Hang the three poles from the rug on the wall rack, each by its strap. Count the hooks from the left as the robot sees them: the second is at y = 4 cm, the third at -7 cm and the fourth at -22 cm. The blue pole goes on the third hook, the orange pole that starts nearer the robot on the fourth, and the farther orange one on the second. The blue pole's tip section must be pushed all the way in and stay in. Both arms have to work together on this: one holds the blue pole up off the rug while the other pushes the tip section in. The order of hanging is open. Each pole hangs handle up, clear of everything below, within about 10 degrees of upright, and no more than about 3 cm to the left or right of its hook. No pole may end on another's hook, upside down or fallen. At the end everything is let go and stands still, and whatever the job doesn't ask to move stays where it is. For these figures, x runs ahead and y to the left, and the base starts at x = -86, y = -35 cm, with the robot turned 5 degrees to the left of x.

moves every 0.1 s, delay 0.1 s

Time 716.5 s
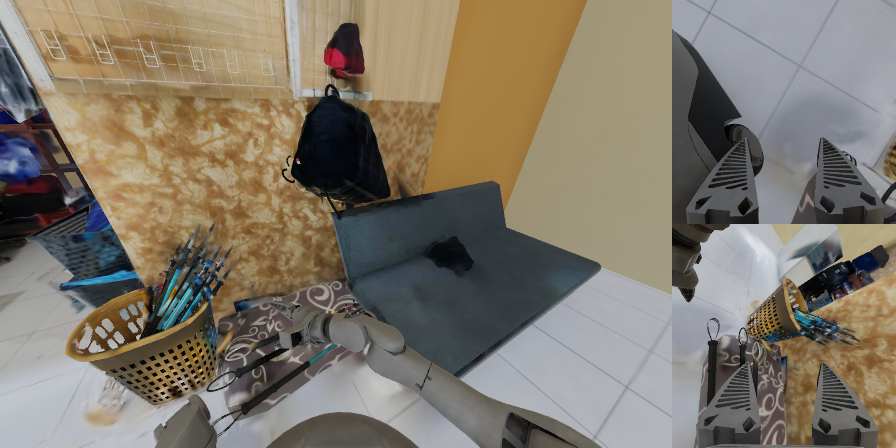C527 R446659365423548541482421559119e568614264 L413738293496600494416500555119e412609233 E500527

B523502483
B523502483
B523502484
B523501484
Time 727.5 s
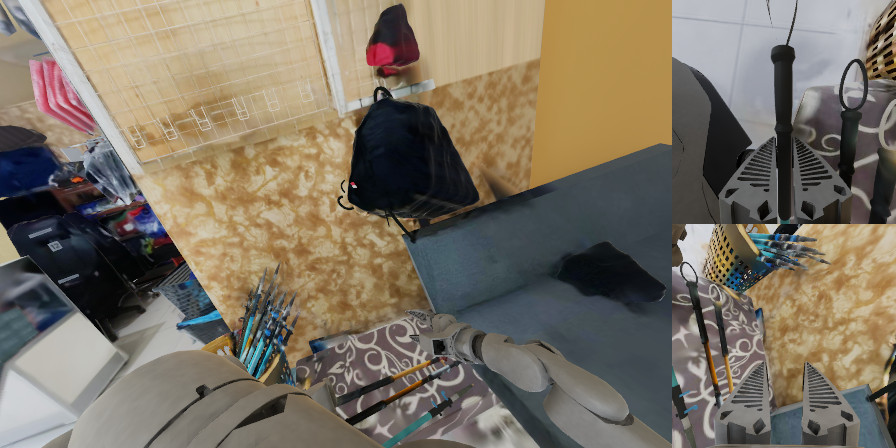C522 R520654376457548576516421559066e570609226 L439735320494599488462508592027e409595284 E535527

L499501498
L499501498
L499501498
L499501498
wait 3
L500500502501501500490e500500497
L498500508506502501490e498502488
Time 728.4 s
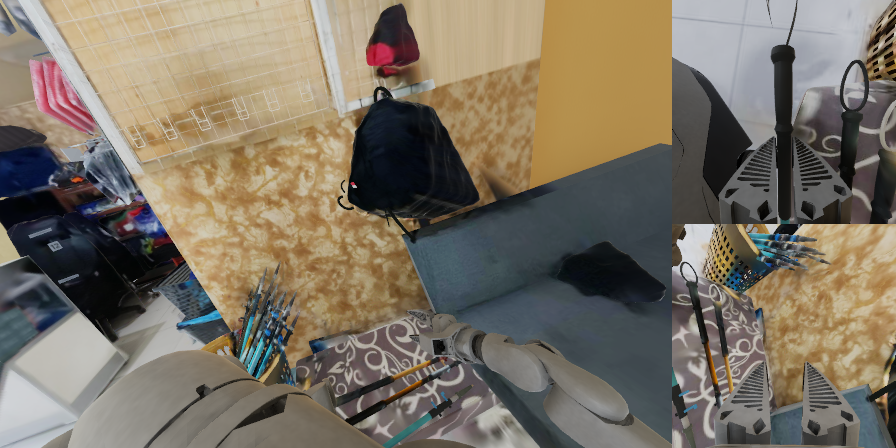C522 R520654376457548576516421559066e570609226 L438735320494599489462508592027e408595283 E535527

L496498517513504502490e496502474
L494492524519506503490e494502461
L489481530524506504490e493499449
L480464536529506507490e493494440
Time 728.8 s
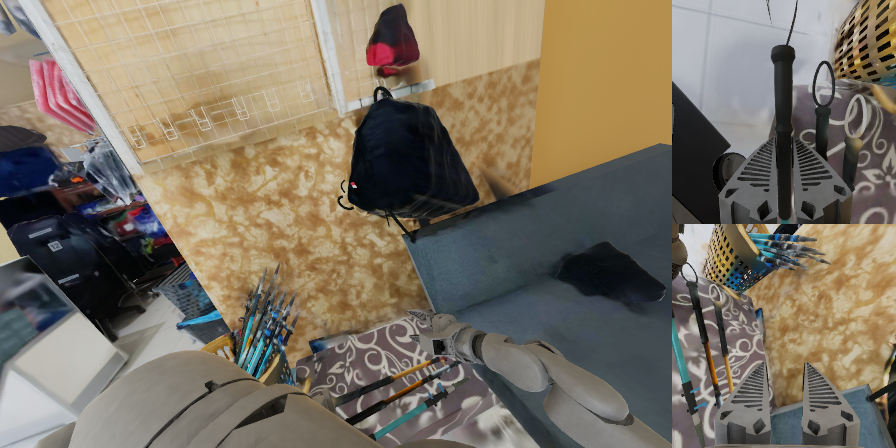C522 R520654376457548576516421559066e570609226 L435732331489599513469485594027e407595272 E535527

L469443539532505510490e493487434
L458419539534504512490e494480430
L448395536535504515490e496472428
L444376528534504519490e500465431
